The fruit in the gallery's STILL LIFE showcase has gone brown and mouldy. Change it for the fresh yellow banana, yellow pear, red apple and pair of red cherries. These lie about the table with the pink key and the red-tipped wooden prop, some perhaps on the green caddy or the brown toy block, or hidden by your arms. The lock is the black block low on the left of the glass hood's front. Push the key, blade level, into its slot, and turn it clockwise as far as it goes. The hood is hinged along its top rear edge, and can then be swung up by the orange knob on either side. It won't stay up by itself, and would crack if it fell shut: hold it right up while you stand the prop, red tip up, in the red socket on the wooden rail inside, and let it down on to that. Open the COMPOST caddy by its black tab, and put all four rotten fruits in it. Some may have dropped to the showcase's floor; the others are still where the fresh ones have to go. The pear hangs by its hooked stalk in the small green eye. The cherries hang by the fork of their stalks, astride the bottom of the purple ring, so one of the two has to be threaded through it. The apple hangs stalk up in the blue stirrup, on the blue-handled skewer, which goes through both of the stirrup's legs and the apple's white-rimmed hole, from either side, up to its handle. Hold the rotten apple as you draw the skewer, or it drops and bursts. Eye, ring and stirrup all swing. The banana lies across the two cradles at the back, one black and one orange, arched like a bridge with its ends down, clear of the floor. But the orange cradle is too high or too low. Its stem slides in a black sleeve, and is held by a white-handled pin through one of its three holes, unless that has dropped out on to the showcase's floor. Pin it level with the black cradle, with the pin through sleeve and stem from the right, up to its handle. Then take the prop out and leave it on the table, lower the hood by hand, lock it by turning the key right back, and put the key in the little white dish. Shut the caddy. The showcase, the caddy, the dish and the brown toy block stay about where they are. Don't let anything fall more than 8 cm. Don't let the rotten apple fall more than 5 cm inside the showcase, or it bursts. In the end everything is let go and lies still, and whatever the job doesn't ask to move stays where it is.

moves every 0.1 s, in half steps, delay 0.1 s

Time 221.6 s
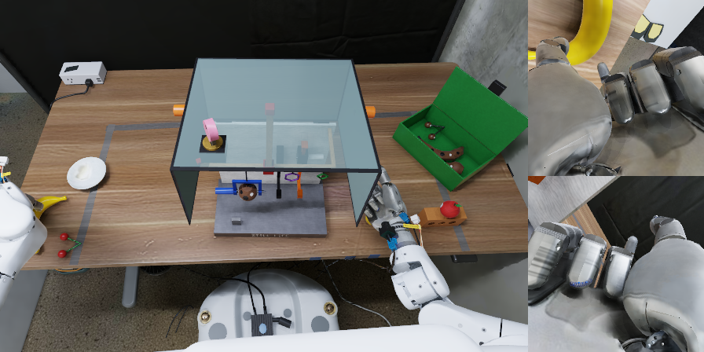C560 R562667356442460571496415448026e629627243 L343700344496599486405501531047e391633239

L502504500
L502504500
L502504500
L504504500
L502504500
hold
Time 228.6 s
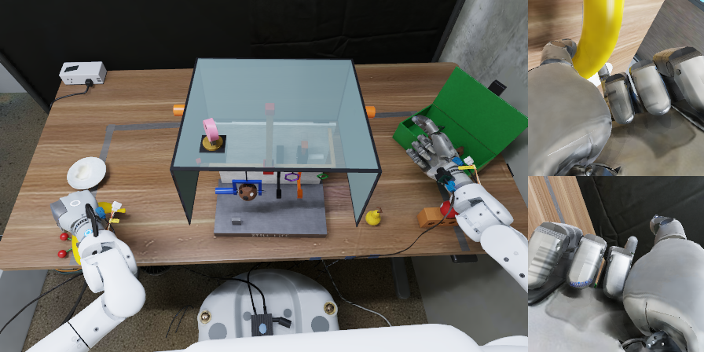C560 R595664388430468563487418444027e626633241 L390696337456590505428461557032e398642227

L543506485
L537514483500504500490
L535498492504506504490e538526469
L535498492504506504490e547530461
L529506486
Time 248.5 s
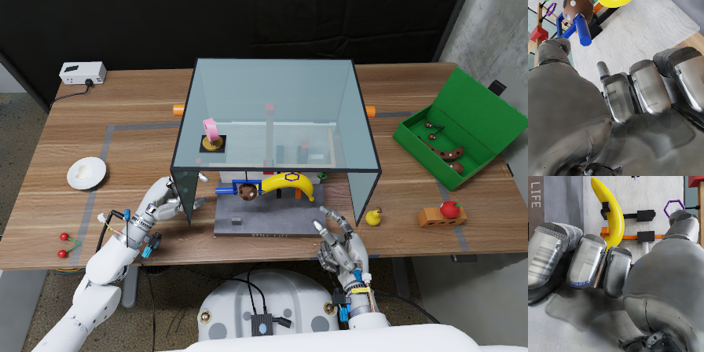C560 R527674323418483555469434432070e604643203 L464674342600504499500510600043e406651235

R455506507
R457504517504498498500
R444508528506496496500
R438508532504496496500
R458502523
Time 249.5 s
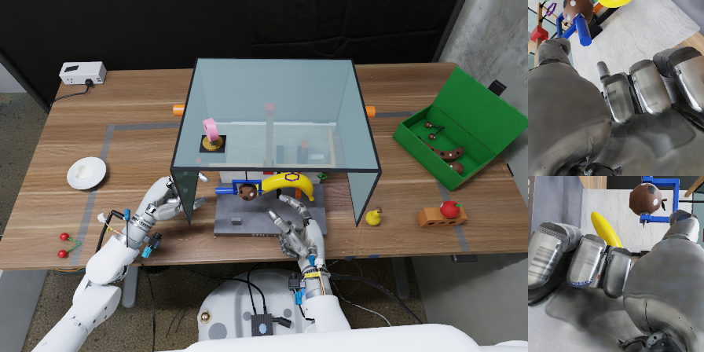C560 R505677332415485551467440427070e588657211 L464674342600504499500510600043e406651235

R483502511
R485502509
R483502507502498498500
R483504507
R485504509
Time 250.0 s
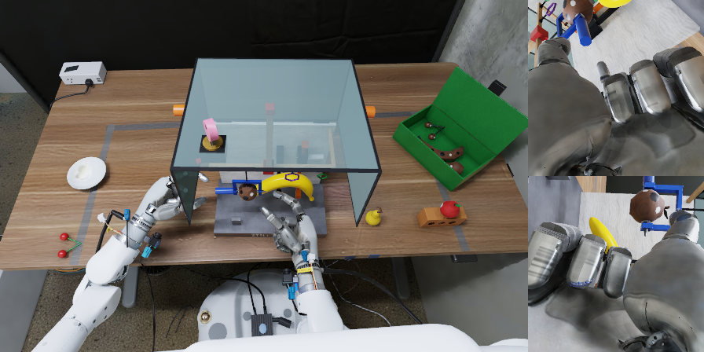C560 R501678334415485550467442426070e585659214 L464674342600504499500510600043e406651235

R490502505
R496500502
hold
hold
R481498507 L520498501500500502484
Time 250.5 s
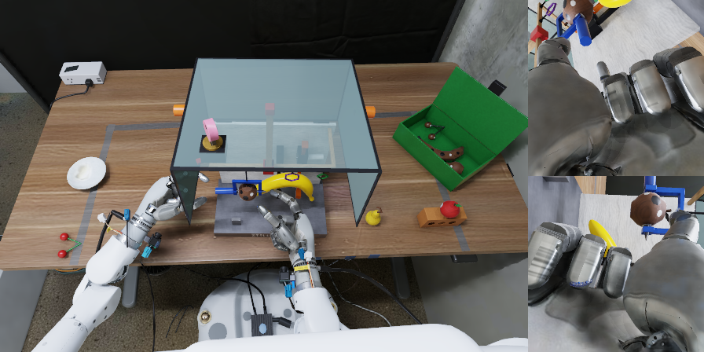C560 R500678335415485550467442426070e583660215 L464674342600504499500510600043e407651235

R467496514 L536498503500500502484
R469492514 L532496498500502500494
R475494512 L526500498
R477496512 L526502500
R479496511498500500500 L524502498
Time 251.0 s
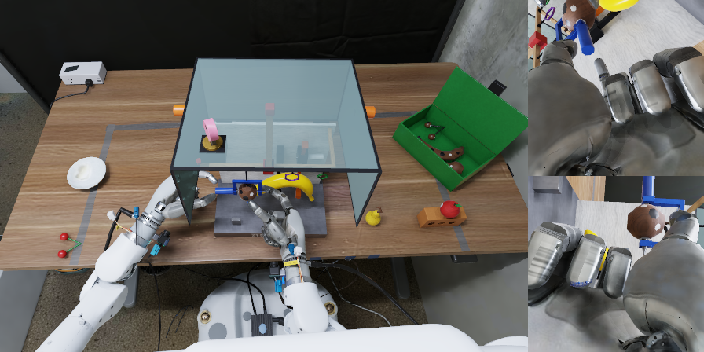C560 R494677338414485550467442426070e580662217 L471674343600505499500510600029e407652235

R485496509 L518500497
R487496507 L514502499
R487496507 L516504497
R485498507 L518504497
R485498509 L516500499
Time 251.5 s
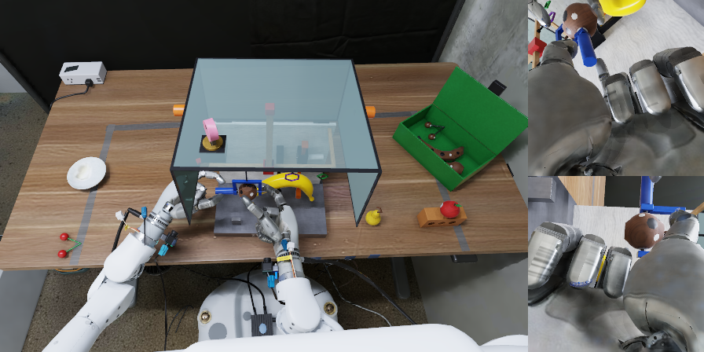C560 R491676339414486550467441426070e577663219 L474674343600505499500509600029e409653235

R489500507 L512500499
R494500504 L506500498
L504502498
L502502498
L502502498
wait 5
R500500500500500500460 L500502498500500500472
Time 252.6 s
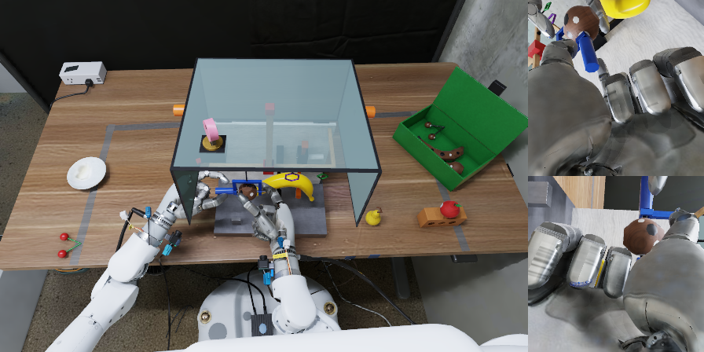C560 R489676340414486550467441426070e576663220 L476674343600505499501510600029e409653234

R500500500500500500460 L500502498500500500472
R500500500500500500460 L500502498500500500490
R500498500500498500461 L500500500500500500490
R500498500500498500461 L500500500500500500490
R502500500500500500461
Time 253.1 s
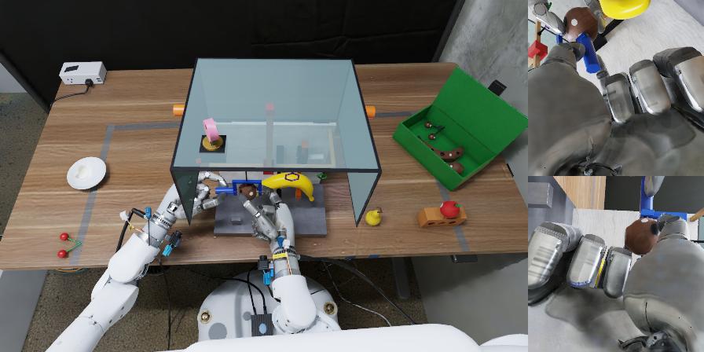C560 R489676340414486549467441426043e576663220 L476674343600505499501510600013e409653234

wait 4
L492500499500500500507
L484500501
L476502500
L470502500
L462500501
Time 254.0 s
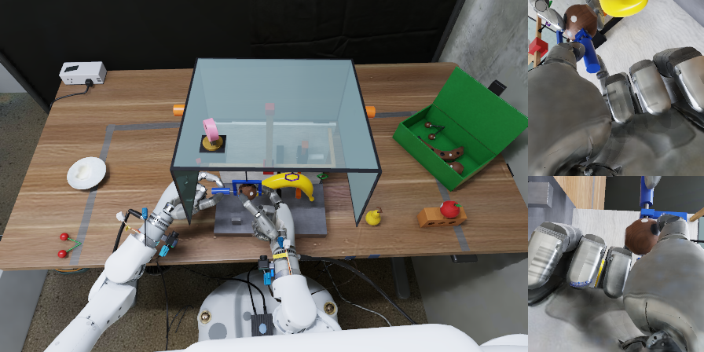C560 R489676340414486549467441426043e576663220 L473674342600504499501510600013e409653235

L456500503
L470500504
L474500504
L472498502
L470498504
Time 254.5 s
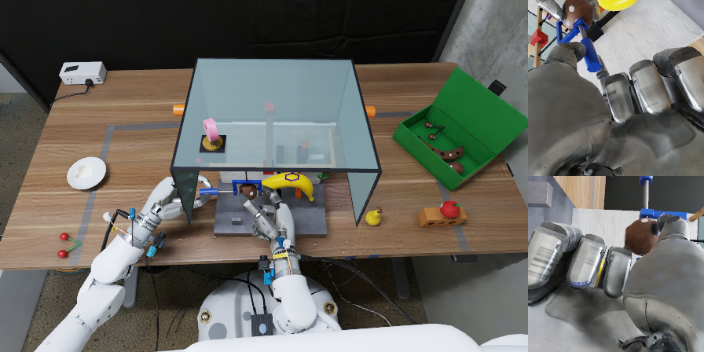C560 R489676340414486549467441426043e576663220 L466674342600504499501510599012e407652235

L480498503
L484498503
L484496503
L482496505
L482496505
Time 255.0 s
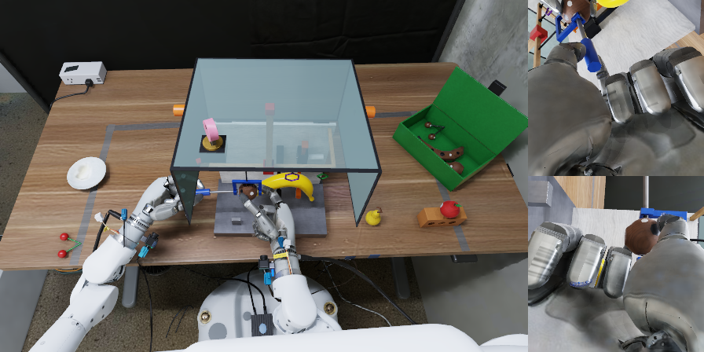C560 R489676341414486549467441426043e576663220 L461675342600505499501510599011e406651236

L482496505
L484494505
L490494505
L494494504
L496494504
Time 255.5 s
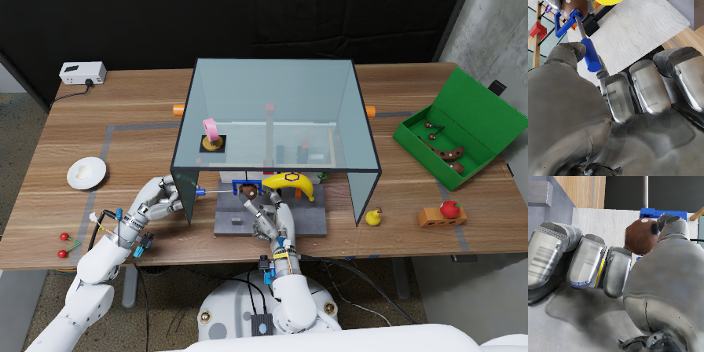C560 R489676341414486549467441426043e576663220 L459675342600505499501510599011e406651236

L496494504
L496494504
L496494504
L498496502
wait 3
R499506482
R499512464
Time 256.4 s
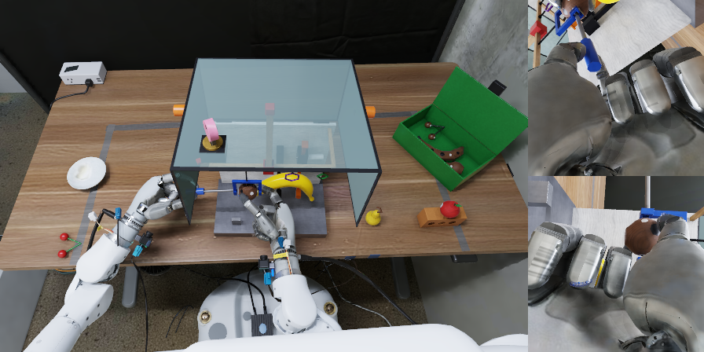C560 R489676340414486549467441426043e576663219 L459674343600505499501510600011e405650236

R497518452
R500516450
R506512450500498498490
R510510451500498496490
R533508462505494486490
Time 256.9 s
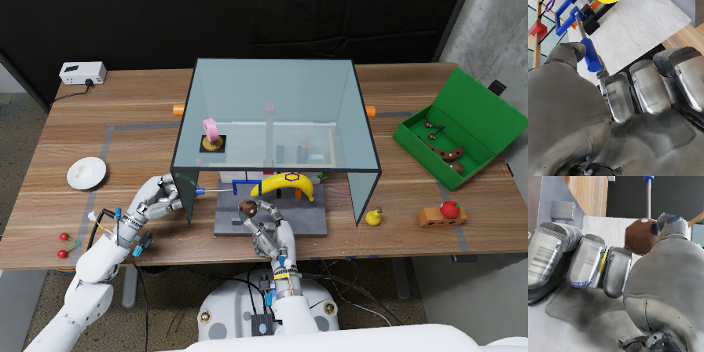C560 R490679328414487549467442426043e581659214 L459674343600505499501510600011e405650236

R552504474512488479490
R571504487514486471490
R577502491514484471490
R551500494509490481490 L500500500500500500507
R550502496509490481490
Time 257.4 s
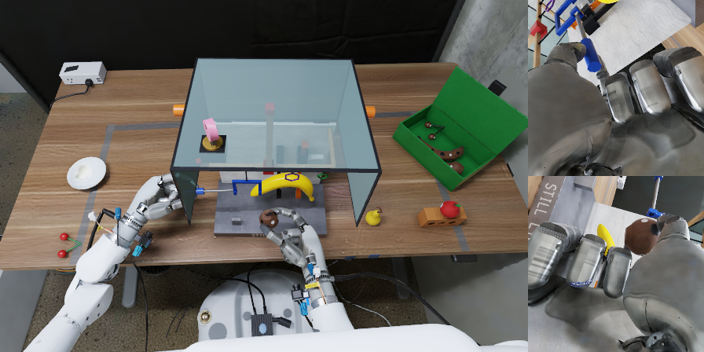C560 R504680324408501538465457417043e598652214 L459674343600505499501510600011e405650236

R561500492512486475490
R552500500509490481490
R550498498509490481490
R560498496512488475490
R552500500509492481490
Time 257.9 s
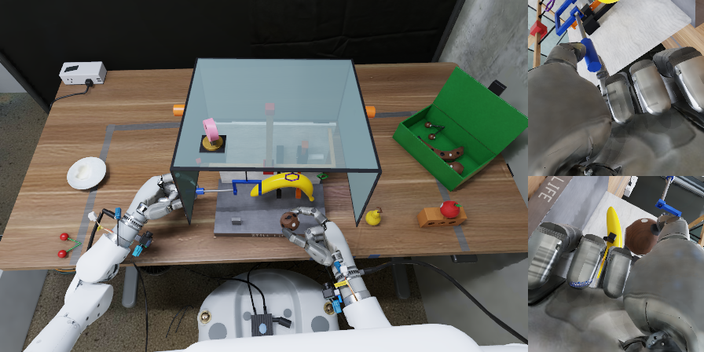C560 R518680324406517529467471410043e612643217 L459674343600505499501510600011e405650236

R550500500507490480490
R562500498510488475490
R554498502510490479490
R552502504508490478490
R564504508508490474490
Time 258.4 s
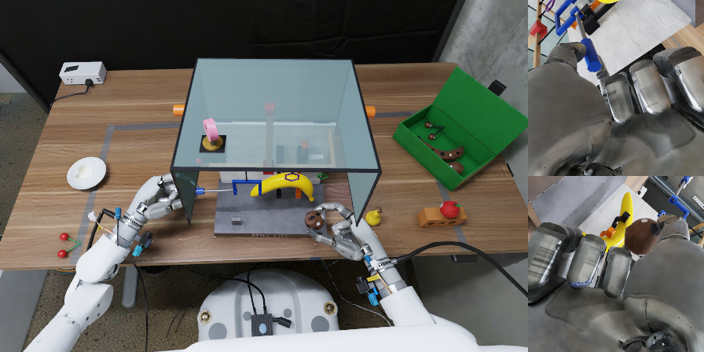C560 R530680324408530524470483406043e623631222 L459674343600505499501510600011e405650236

R553500510508492478490
R551502512508492478490
R561504518508490474490
R553504518508492476490
R551504520508492476490e508476499
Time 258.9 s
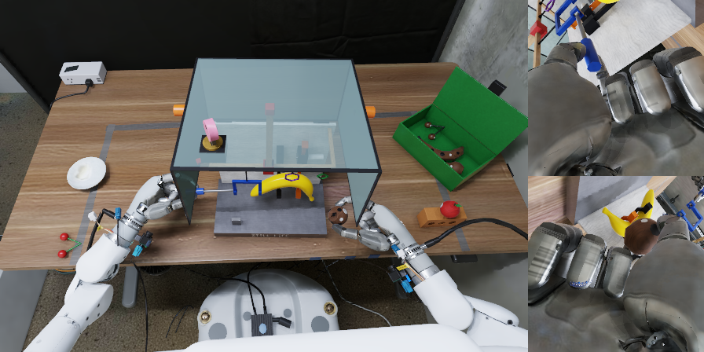C560 R544681328414547520475495403043e631619229 L459674343600505499501510600011e405650236

R559506522508490474490e505482490
R558502526507494480490
R556502526508494478490
R558504528508490472490
R552500530506494476490e500496494
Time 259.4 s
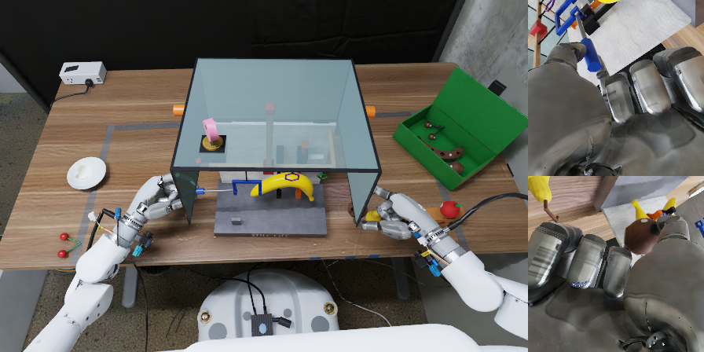C560 R559682335426565516484507402043e633614229 L459674343600505499501510600011e405650236

R552500530506494478490e499504492
R562500536508494474490
R556496536510494479490
R552498534508494476490
R556502536506494472490
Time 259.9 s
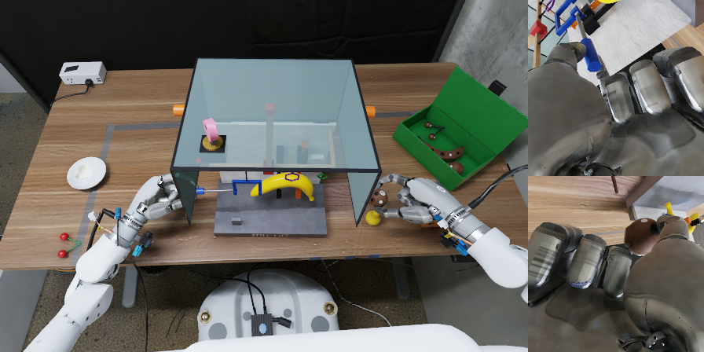C560 R571684341439578516493514401043e633612231 L459674343600505499501510600011e405650236

R550496536506496478490e499506508
R550500536506494476490e499510508
R555498542508494472490
R547492541508496478490
R545492541506496476490
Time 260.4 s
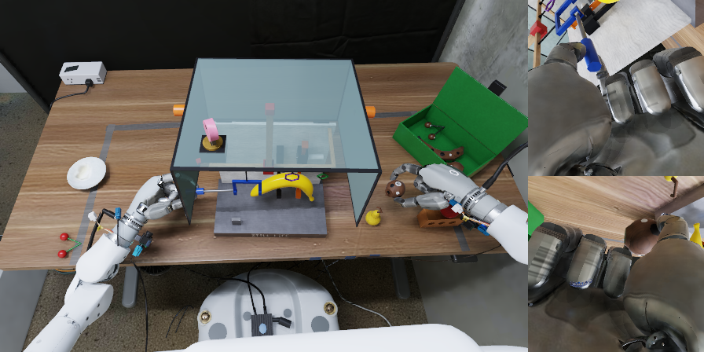C560 R583684349456588517500519402043e634612234 L459674343600505499501510600011e405650236

R553498542504494472490
R545494539506496476490e499510516
R543496539506496476490e497514516
R547494547506496474490
R541490545504498478490
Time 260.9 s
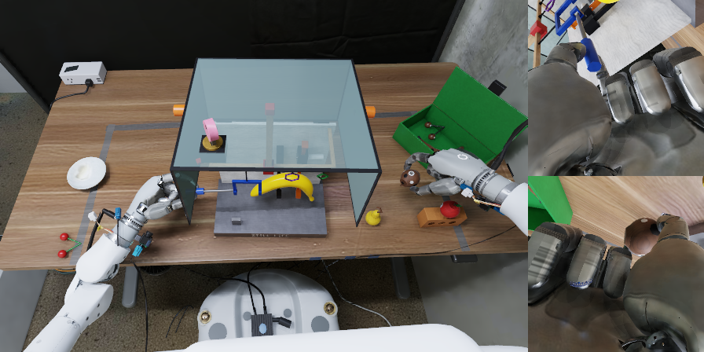C560 R595685358476595518509521403043e634611240 L459674343600505499501510600011e405650236

R539494543504498476490
R547498547502496470490e498502532
R539496541502498476490e496512526
R535488551506498478490
R542492557504498472490
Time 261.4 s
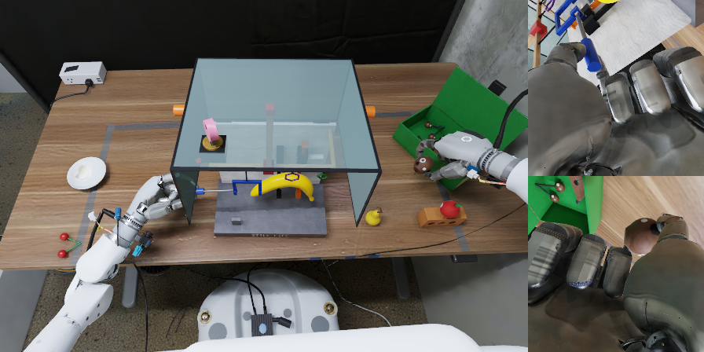C560 R605685368497598519516519403043e634610248 L459674343600505499501510600011e405650236

R537496547502498476490
R537496547500496476490e497490544
R545502551498498472490e495496548
R536488557504498476490
R536474565504498476490
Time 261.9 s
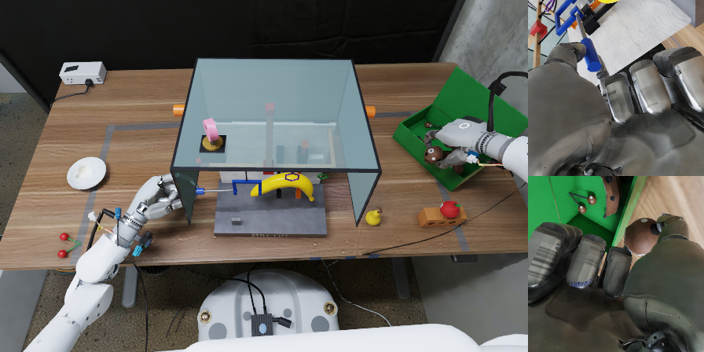C560 R616687379519596518522514403043e633607259 L459674343600505499501510600011e405650236

R542484565500498474490
R531480566504498478490e481564543
R525474576505498480490e474562550
R529480574502500478490
R525482568501500480490
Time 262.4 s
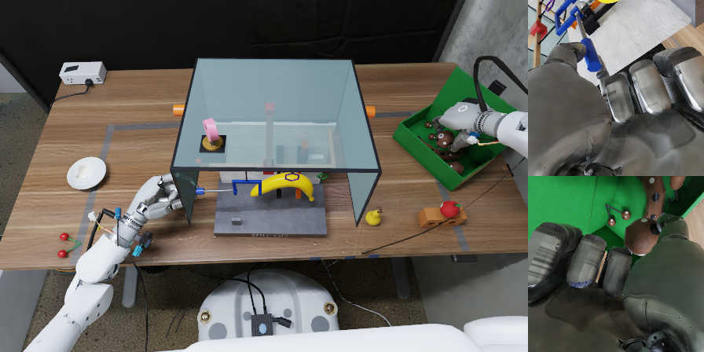C560 R627687392542589517526506404043e629615270 L459674343600505499501510600011e405650236

R523480570501498480490
R531486568498498476490
R526488564498500478490
R518500559499500482490
R518520553499498484490
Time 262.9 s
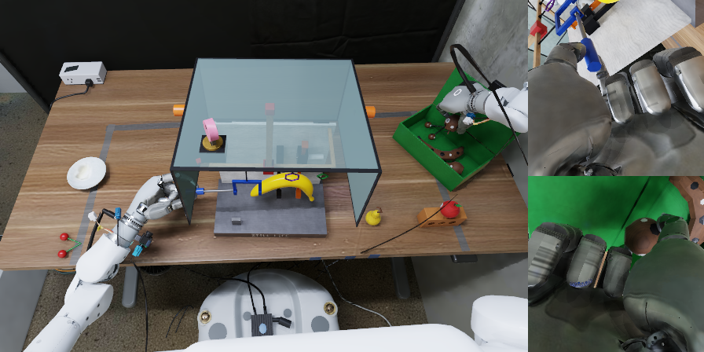C560 R637687407561578515527497404043e621619287 L459674343600505499501510600011e405650236

R506542530499498492490
R495544514
R496542504
R496528500
R496522500
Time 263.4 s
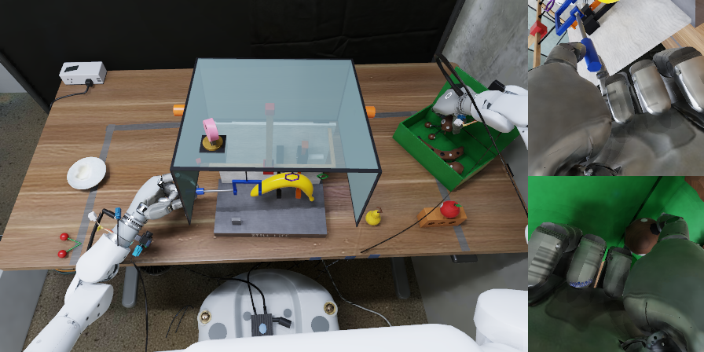C560 R638696411564576515527495404043e616620293 L459674343600505499501510600011e405650236

R498522500
R498526498
R498522500
R498520500
R496516502
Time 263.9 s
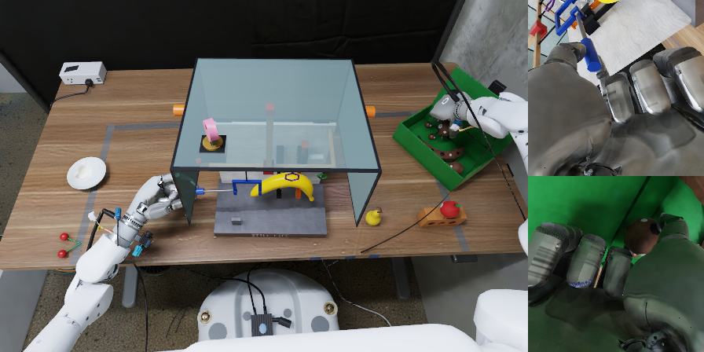C560 R638701411564576515527495404043e615622294 L459674343600505499501510600011e405650236

R496516502
R496516502
R498510500
hold
hold
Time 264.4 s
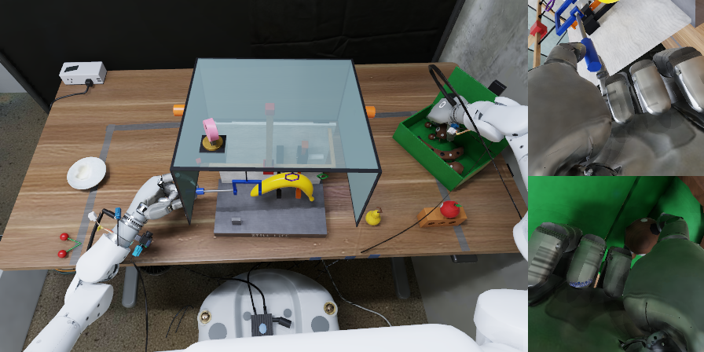C560 R638704411564576514527495404043e614623295 L459674343600505499501510600011e405650236

hold
R498500502500500500533
R498500502500500500533
R498500502500500500525
R500500500500500500505
hold
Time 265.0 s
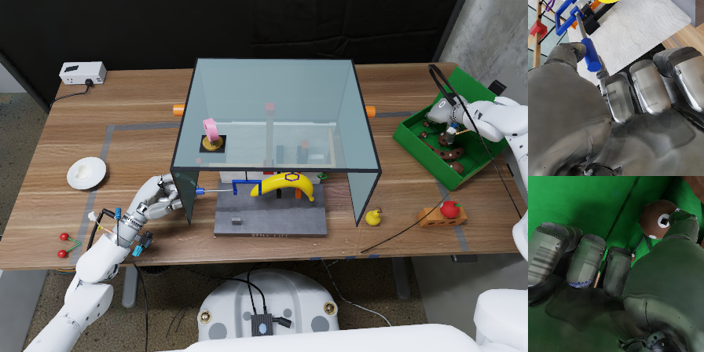C560 R638704411564576515527495404070e614623295 L459674343600505499501510600011e405650236

hold
hold
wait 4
R500472500
R500442500
R502408500502500502500
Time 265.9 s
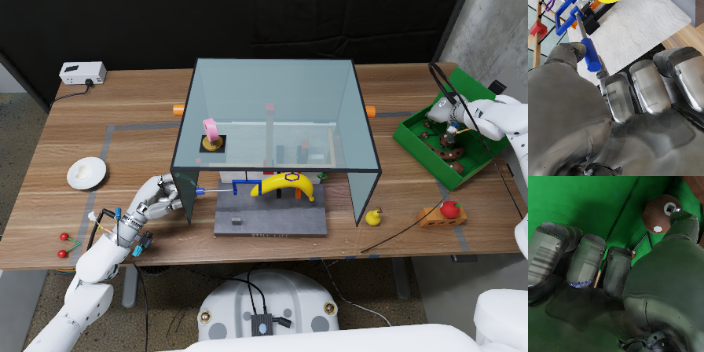C560 R637699411564576514527495404070e615621294 L459674343600505499501510600011e405650236

R504392498502502504500
R507424486499508518500
R506464474496512530500
R513488463494516534500
R511492461494516534500
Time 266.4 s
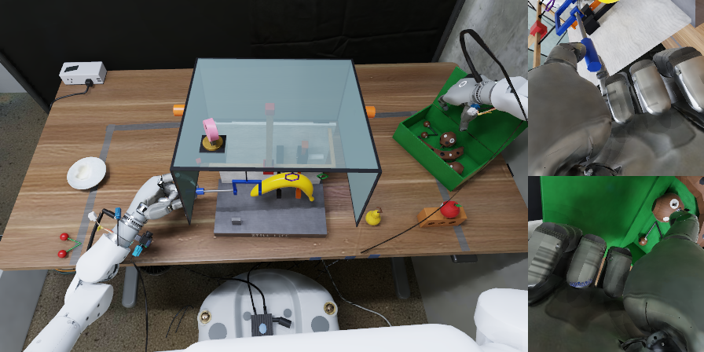C560 R637684406549587508521497402070e620616291 L459674343600505499501510600011e405650236

R511494459496516534500
R509496459496516534500
R511498455494516534500
R509500455496516534500
R509498455498518534500
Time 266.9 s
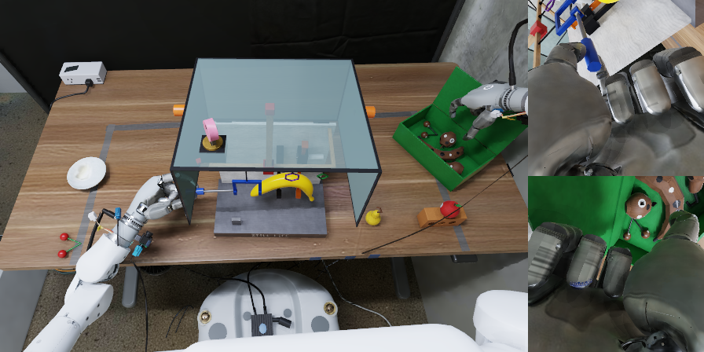C560 R637683397522597500510498400070e622615289 L459674343600505499501510600011e405650236

R508502450496518534500
R508508446496516534500
R506508448498516532500
R508510446498518532500
R506514444496518532500
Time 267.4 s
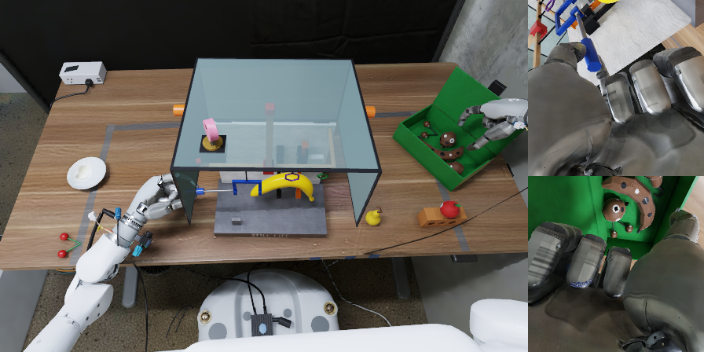C560 R637681386487599499494498400070e625619280 L459674343600505499501510600011e405650236

R504518442496520532500
R504516442498520532500
R503522436498518532500
R501524436496518532500
R498522438498520530500
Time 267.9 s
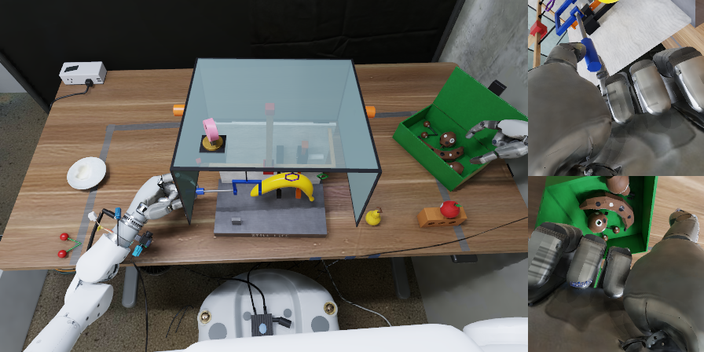C560 R637681374458591505477494403070e628624265 L459674343600505499501510600011e405650236

R496524438498522530500
R495528431498522532500
R495526431498520532500
R495524433498522530500e502506416
R494520439500524530500e498502412
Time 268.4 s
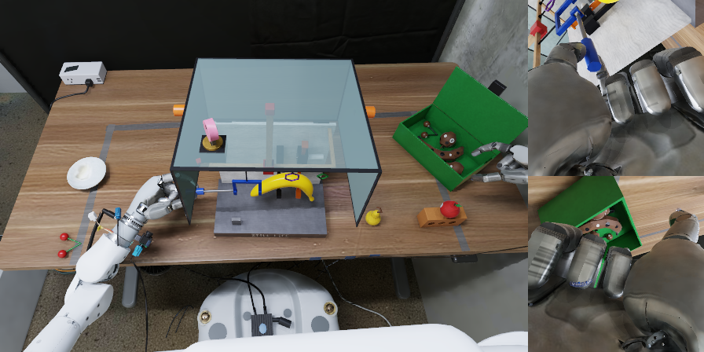C560 R636683362436575517460488409070e628628245 L459674343600505499501510600011e405650236

R489524433498524528500
R489524433498524528500
R488520437498524528500
R488520443500526530500
R486520445500526528500
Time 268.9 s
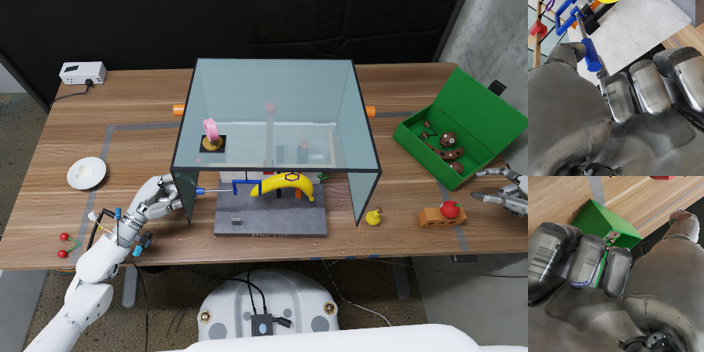C560 R634686350425558532447477418070e626629227 L459674343600505499501510600011e405650236

R484522447500528528500
R488512465501516516500
R488514469499514514500
R492508475501518516500
R488514469501516516500
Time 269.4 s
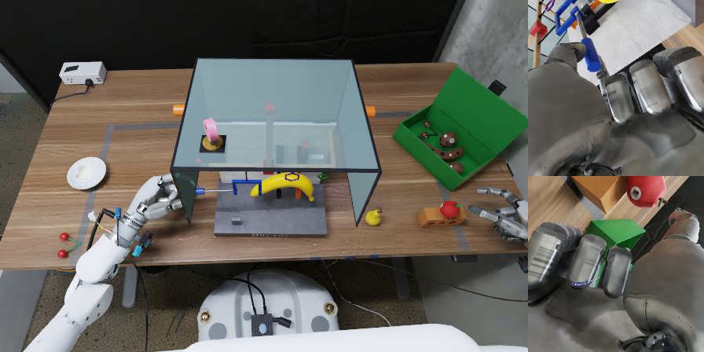C560 R631690340423543548437466430070e620632212 L459674343600505499501510600011e405650236

R491510481501510510500
R493508485499508508500
R493506487499508508500
R493508483499510508500
R493508485501510508500
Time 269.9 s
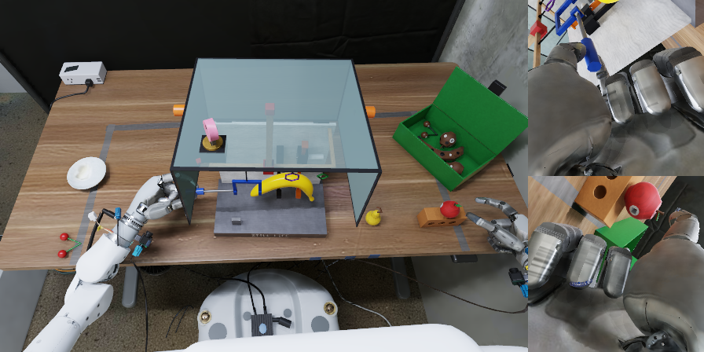C560 R630692337425537554434462435071e616633207 L459674343600505499501510600011e405650236

R493508485501510510500
R493508485501510510500
R495504490500506506500
R496504496
hold
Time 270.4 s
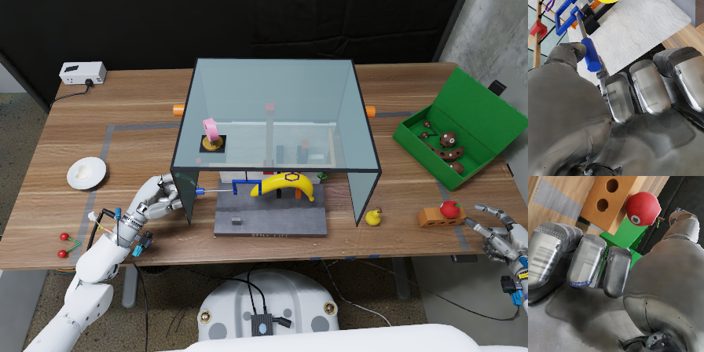C560 R628693334426532559433458439071e612634203 L459674343600505499501510600011e405650236

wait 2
R494504502500506500500
R486510501500512498500
R474516504500514498500
R469520508500514500500
R469514514500506502500
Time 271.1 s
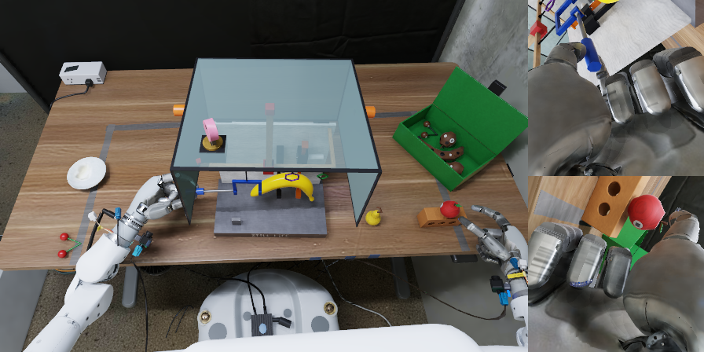C560 R626696335433533567426459447071e610635201 L459674343600505499501510600011e405650236

R475508518
R483504519
R487504513
R489502511
R489504511
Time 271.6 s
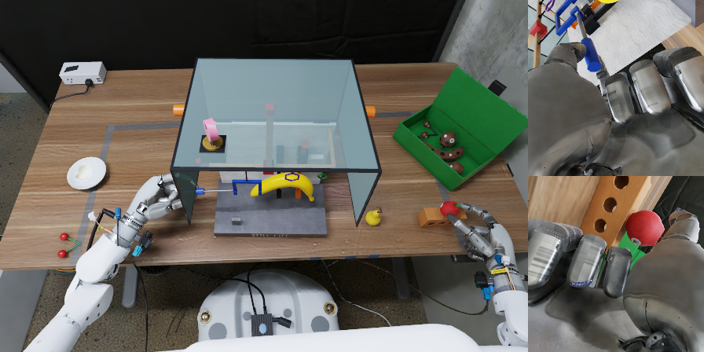C560 R622698338433533567426458447071e608637202 L459674343600505499501510600011e405650236

R487504513
R487504513
R489502511
R494500506
R498498504
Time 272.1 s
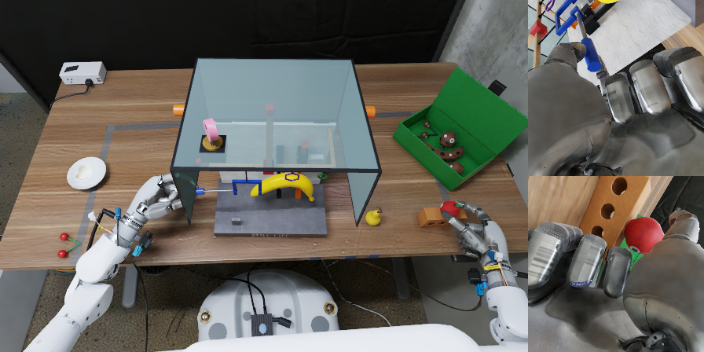C560 R619699340433533567426458447071e608639203 L459674343600505499501510600011e405650236

hold
hold
R498498502500500498460
R500500502500500500460
R498500500500500500460
R500500500500500500461
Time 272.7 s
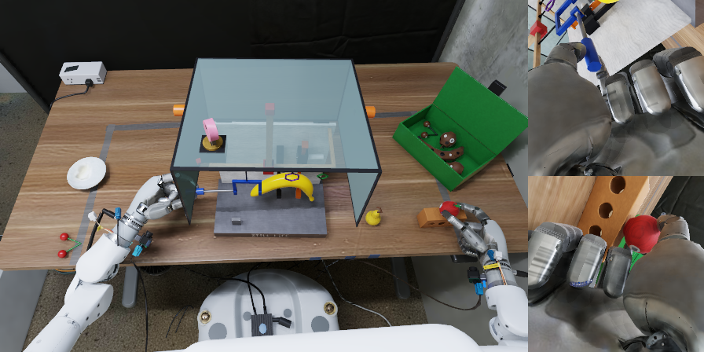C560 R619699340433533567426459447043e608639203 L459674343600505499501510600011e405650236

R500500500500500500461
R500500500500500500461
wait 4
R500476500
R500452500
R486444497
R468454494500498498490
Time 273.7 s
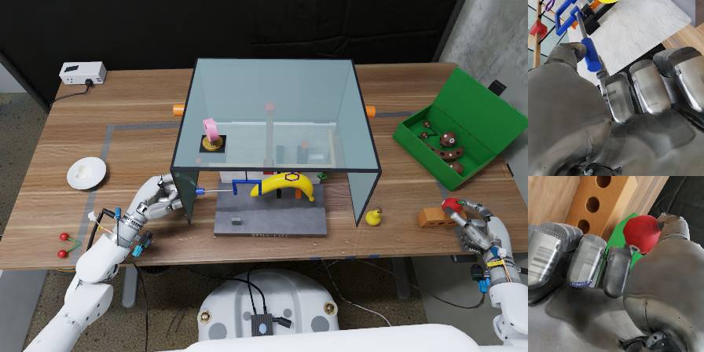C560 R618693341433533567426458447043e609636202 L459674343600505499501510600011e405650236

R445474488498496500490
R433488487498494500490
R425498485496494500490
R453500491
R453498491
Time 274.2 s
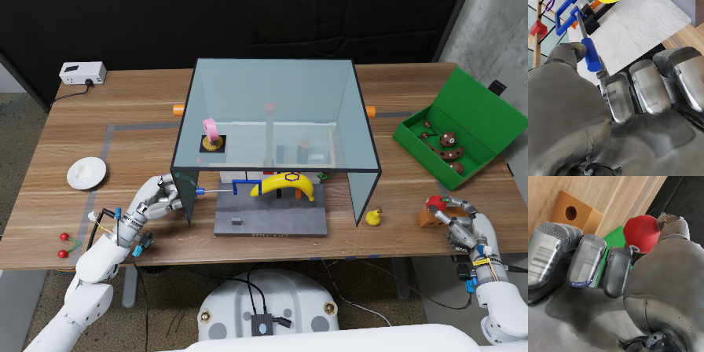C560 R603688338431534564428458444043e609632197 L459674343600505499501510600011e405650236

R441498490498496500490
R423498487498494502490
R451498490
R451500490500496500490
R441500488498496500490
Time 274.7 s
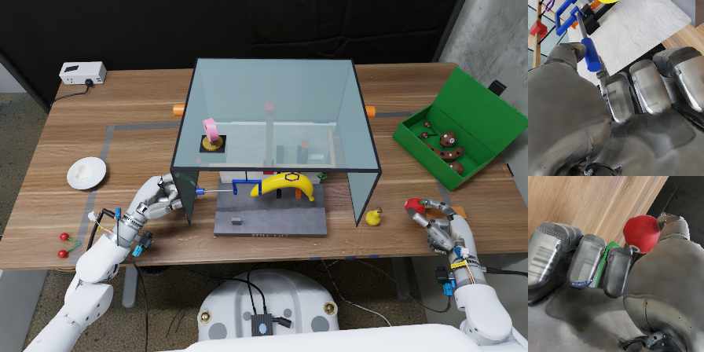C560 R590687336429535561429458443043e608631195 L459674343600505499501510600011e405650236

R425498487498494502490
R449498490e504496500
R451500490500496500490e504498502
R437500490
R423498489500494502490
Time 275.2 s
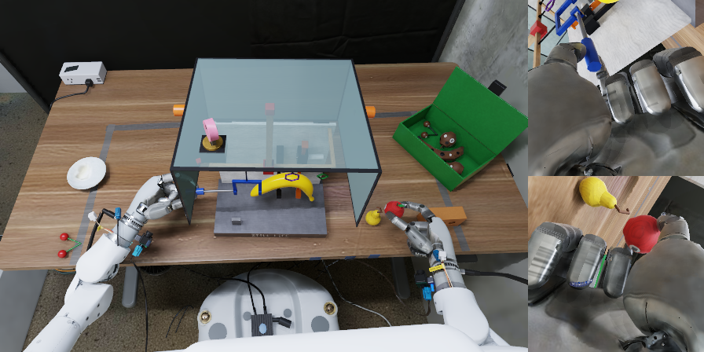C560 R575687334427537558431458441043e607631195 L459674343600505499501510600011e405650236

R448496492
R450498492500494502490
R438502492500494500490
R425502489502492502490
R448500494
